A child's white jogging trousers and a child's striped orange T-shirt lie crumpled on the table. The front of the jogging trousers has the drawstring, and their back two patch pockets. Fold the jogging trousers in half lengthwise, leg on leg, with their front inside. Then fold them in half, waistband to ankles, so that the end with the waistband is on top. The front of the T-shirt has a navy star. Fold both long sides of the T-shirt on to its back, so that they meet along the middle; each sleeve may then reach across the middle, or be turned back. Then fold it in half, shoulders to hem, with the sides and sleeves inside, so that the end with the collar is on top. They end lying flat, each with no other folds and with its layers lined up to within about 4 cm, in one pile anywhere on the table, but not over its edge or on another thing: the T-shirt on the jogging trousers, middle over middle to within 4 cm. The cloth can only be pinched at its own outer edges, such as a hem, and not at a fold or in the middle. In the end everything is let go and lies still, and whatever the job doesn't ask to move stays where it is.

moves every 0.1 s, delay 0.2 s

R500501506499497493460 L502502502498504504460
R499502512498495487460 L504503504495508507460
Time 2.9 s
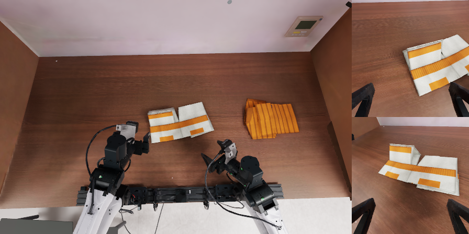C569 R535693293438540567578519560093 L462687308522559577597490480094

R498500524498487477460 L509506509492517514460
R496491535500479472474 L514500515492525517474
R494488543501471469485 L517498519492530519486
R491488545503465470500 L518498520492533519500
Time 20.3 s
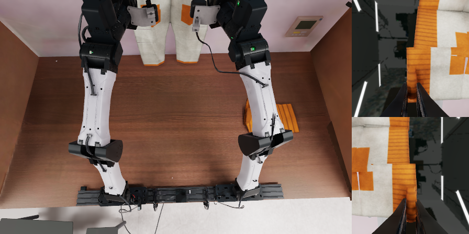C569 R525604392463512592502401514012 L468603388523513596504599485011

R500568463475499501490 L501573465476501497490
R499560457478499501490 L503564460479501497490
R497549450481498502490 L504552453481501497490
R496529437485498502490 L504533441486501497490
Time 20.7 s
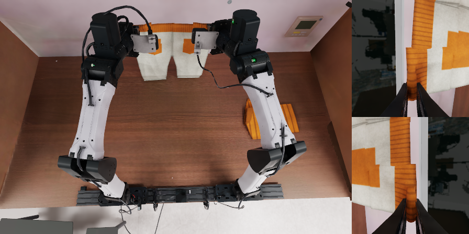C569 R527630381465542584500411545012 L467628377522542588504590457011

R497515429488498502490 L506519433489501497490
R498512428490498502490 L507516430490501497490
R499517431490499502490 L505520433491501498490
R500532435488500501490 L504535438489500499490
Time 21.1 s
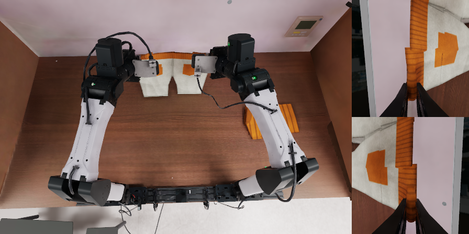C569 R527639360464555575500420559012 L468638357524555580505582443011

R500545438486501500490 L503547441487499499490
R501553440486501500490 L503556442486499499490
R502557441486501500490 L502560443486499499490
R502557441486501500490 L502560442486499499490
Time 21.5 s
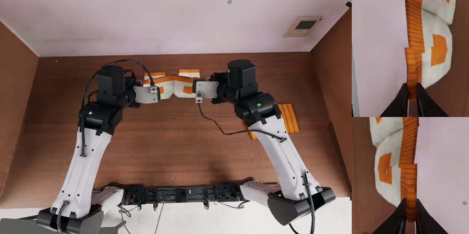C569 R528651340463565566500429570012 L469650337525564573506574433011

R502557440487501500490 L501560442486499499490
R502557441487501500490 L501559442487499499490
R503557442488501500490 L501559443488499499490
R503556445488501500490 L501558446488498499490
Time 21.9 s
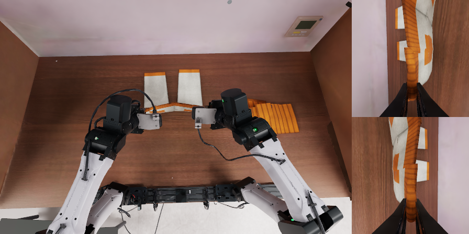C569 R528669321463574556499440580012 L470669318526573563506564423011

R504555446488501499490 L501558447487498500490
R504552451489502499490 L500555451487498500490
R504551454490502499490 L499553454488497500490
R504547457491502500490 L498548458489497500490
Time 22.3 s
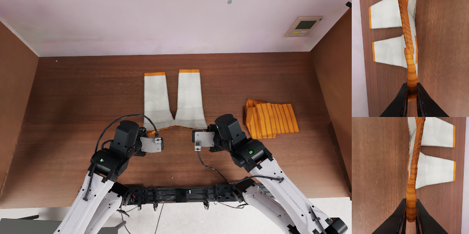C569 R529686303463581546498450586012 L471685300527580554505554416011

R504543459491502500490 L498545459489497500490
R504536465493502500490 L498539464490497500490
R504533468493503500490 L498536467491497500490
R504529470494502499490 L497531470491497501490
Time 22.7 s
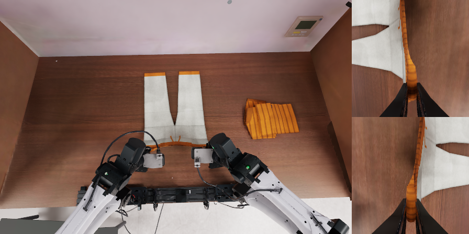C569 R529699290464585539498458591012 L472698287527585546505546411011

R505526471494502499490 L497527470491497501490
R506522476495502499490 L497523476492497501490
R506521481496502499490 L496521481493496501490
R505516488497502499490 L495517488495497502490
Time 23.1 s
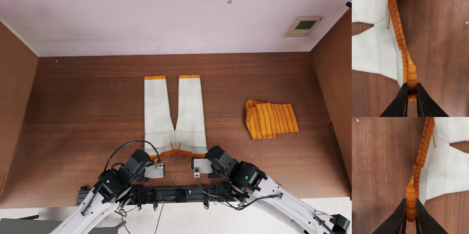C569 R529705281463586534498463593012 L473704278528587540505540409011

R506513492497501499490 L495514492497497502490
R505510495 L495511495498498502490
R505511495 L495511495498499502490
R505511495 L495511495498500502490
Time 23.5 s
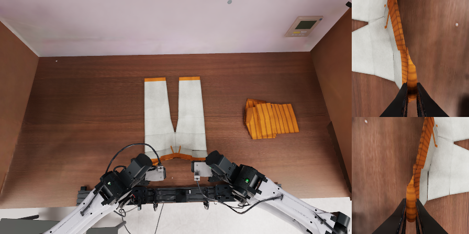C569 R529706279462586534500464593012 L473705276528588538508538408011

R506511495 L496511495498500503490
R504507497 L497508496
R502504498 L498505498
R501502498 L498503499
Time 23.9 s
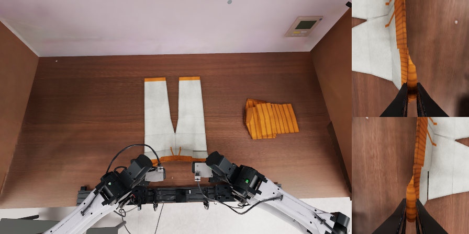C569 R530708278463587533499465593012 L472707275527589538508537407011

R501502499 L499502499
hold
hold
hold
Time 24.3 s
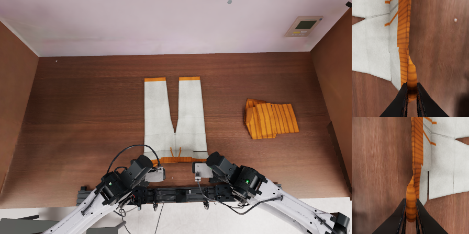C569 R531708278463587533499465593012 L472708275526589537508537407011

hold
hold
hold
R499500499500500500521 L500500500500500500522
R499500499500500500521 L500500500500500500522
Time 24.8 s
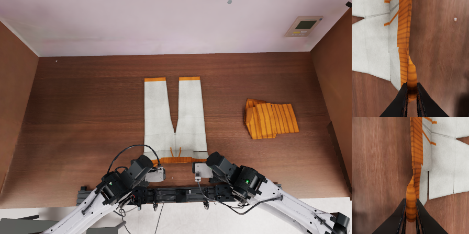C569 R531708278463587533499465593012 L472708275526589537508536407011

R500500500500500500516 L500500500500500500516
hold
hold
hold
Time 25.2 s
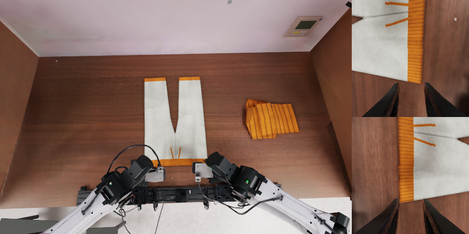C569 R531708278463587533499465593031 L472708275526589537508536407032

hold
hold
hold
hold
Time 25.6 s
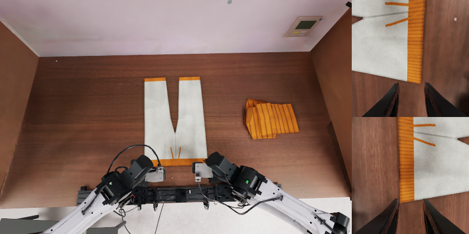C569 R531708278463587533499465593031 L472708275526589537508536407032

hold
R503489497499505500500 L497489498498496498500
R506478493498510501500 L494478495496492497500
R490474500496522507500 L496474517497479492500
R472473510496532513500 L501473543500467488500
R463485515491539511500 L499485559498464489500
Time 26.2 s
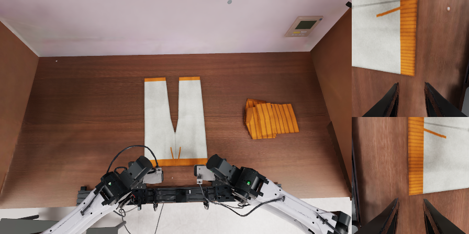C569 R532707274467590529502470595031 L468706274521592534514532406032

R459492517488542509500 L499493565497466490500
R455494518487542508500 L499495569498470490500
R453494517486540507500 L499494571499472490500
R450493516487539507500 L499494572500473491500
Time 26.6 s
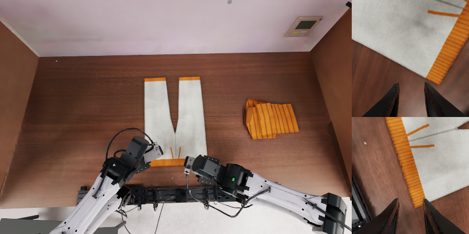C569 R521707277475593527536483592031 L466707294511592537552526418032

R447493515487537507500 L499492575501472491500
R446494513486535508500 L497492576503473490500
R447494512486533509500 L495491578506474489500
R448494510485531509500 L494489578509477488500
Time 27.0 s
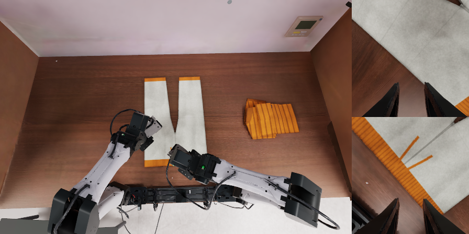C569 R507708281483596522567495574031 L465709316506593536574520436032

R449495510484530509500 L494489578510478487500
R448495511484530508500 L494489578510479487500
R449496511484530508500 L494489578510479486500
R449500512484530508500 L494493578511480486500
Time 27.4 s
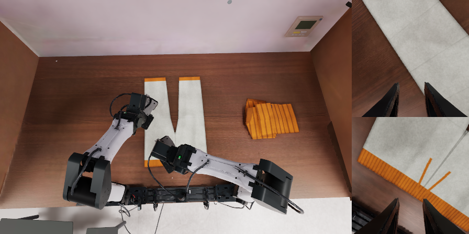C569 R491708283483598512584509553031 L463709339505590544588516456032

R451503512483529507500 L493496578513481485500
R452510512482529506500 L493503576515482485500
R452515512481529506500 L492509574516482484500
R460515510483525505500 L492509561514485486500
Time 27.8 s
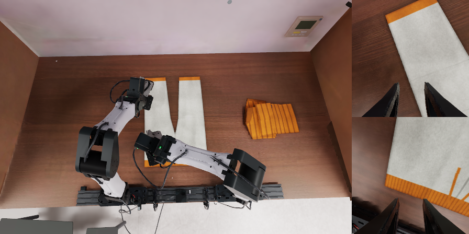C569 R476710286479598501595520526031 L462711364506583556597510476032

R468512508486521504500 L492506548511488488500
R479504507491514504500 L493497531508492492500
R486499506495509503500 L495490522506495495500
R490497507498505503500 L495487516505498497500
